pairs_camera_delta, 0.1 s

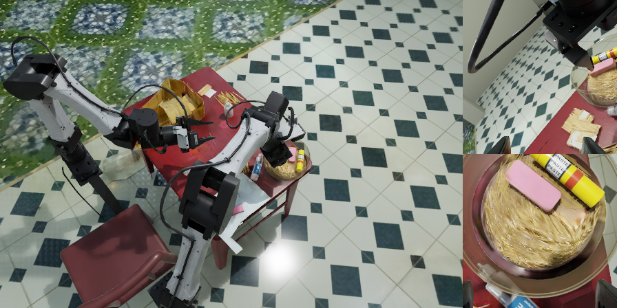R 136 -5 952, 32 32 89, 47 77 -44, 75. L -64 -68 898, 96 -15 24, 11 98 16, 40. Camera 909, 0 -54 -84

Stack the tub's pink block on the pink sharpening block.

R: position x=+34 y=-24 z=+9 rotation rx=+4.4 ry=+17.9 rz=+17.7 grip=+1 | L: position x=+2 y=-9 z=-14 rotation rx=-0.5 ry=+2.7 rz=-2.3 grip=+1
